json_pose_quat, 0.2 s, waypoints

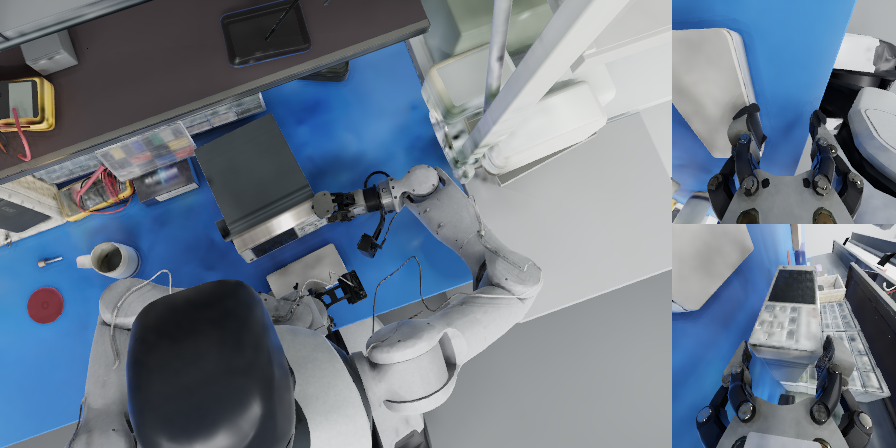R 345 -194 103, 9 98 -18, 18 16 97, 92. L 136 -133 30, 3 -18 -98, -99 -14 0, 63. Camera 103 -164 1394, 16 -5 -99, -32 -95 -1
{"right": {"position": [0.345, -0.194, 0.103], "rotation": [0.026, -0.098, -0.762, -0.640], "gripper": 0.092}, "left": {"position": [0.136, -0.133, 0.030], "rotation": [0.059, 0.751, -0.653, 0.071], "gripper": 0.063}}

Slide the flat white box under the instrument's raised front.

{"right": {"gripper": 0.052}, "left": {"position": [0.146, -0.128, 0.024], "rotation": [0.058, 0.752, -0.653, 0.070]}}
